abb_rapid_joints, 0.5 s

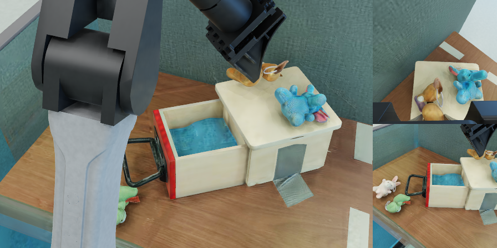R joints 3 114 101 -52 32 41, 452 -41 149, 39 -51 -77, -73 -68 8, 32. Camera -181 -201 652, 67 27 -69, 38 -93 0
MoveAbsJ [3.0,113.8,100.8,-51.6,31.8,41.3], vmax, fine, tool0;
g_MoveTo 32.3;

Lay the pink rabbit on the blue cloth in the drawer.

MoveAbsJ [2.0,115.9,98.9,-48.7,31.9,41.2], vmax, fine, tool0;
g_MoveTo 47.1;
